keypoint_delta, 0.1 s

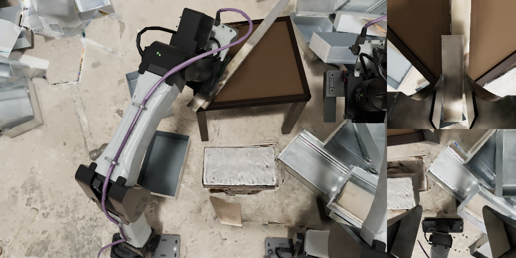R 278 568 272, 3 89 45, 100 0 -6, 87. L -20 607 395, 34 81 47, 80 1 -60, 29. Camera 884, -9 91 41, 100 10 0

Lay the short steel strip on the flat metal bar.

R500500500 L501490496486491524534493489
